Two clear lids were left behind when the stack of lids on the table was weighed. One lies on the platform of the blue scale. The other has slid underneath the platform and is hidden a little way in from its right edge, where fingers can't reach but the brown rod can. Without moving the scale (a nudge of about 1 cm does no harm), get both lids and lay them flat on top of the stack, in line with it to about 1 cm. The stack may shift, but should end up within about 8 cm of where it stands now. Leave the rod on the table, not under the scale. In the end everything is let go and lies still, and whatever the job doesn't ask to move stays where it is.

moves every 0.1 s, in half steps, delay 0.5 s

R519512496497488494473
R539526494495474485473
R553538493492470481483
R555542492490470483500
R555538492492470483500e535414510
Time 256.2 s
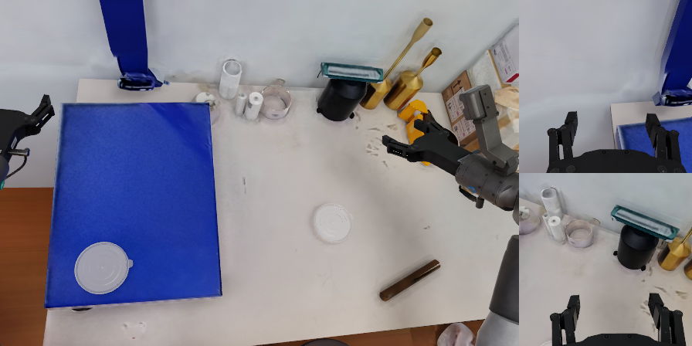C565 R599656345461557572586496550072e624653229 L431661346500529596600501499072e439684215

R555536492492470483500e531406515
R558542488490470479500
R558542486492472481500
R552538483494472483500
R544534480494470483500e500456536
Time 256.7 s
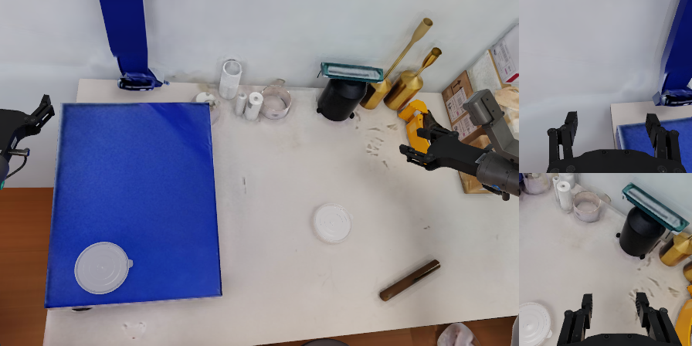C565 R609662344451566557568487573046e630640231 L431661346500529596600501499072e439684215

R541538472492468483500e503434524
R549544457492466479500e504430519
R553554439490464477500e503436510
R556558425491462475500e504444502
R549548433492470479500e502458498
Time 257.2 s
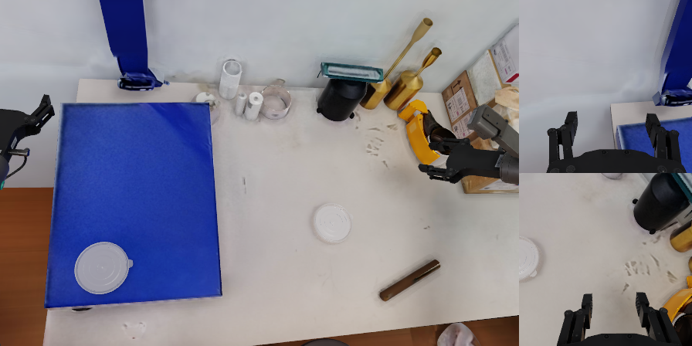C565 R621672340449577539542483589046e633627238 L431661346500529596600501499072e439684215

R542548426492472481500e505472486
R532548427492474483500
R516538445493478487500
R509534449495478489500
R512536443495476487500
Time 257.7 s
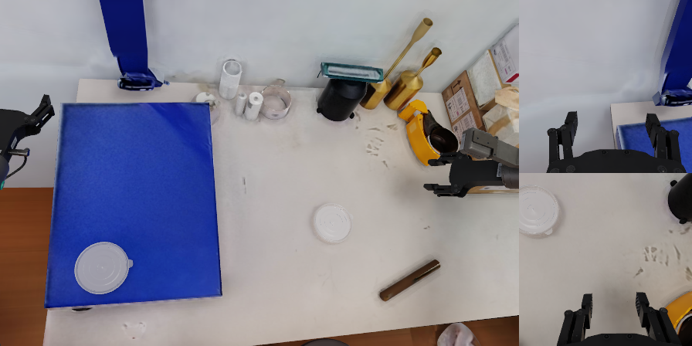C565 R627681331453585524517482597046e633617240 L431661346500529596600501499072e439684215

R512534447495480489500
R511536449495478489500
R516540443495474487500
R513534453495480489500
R514530459495482489500
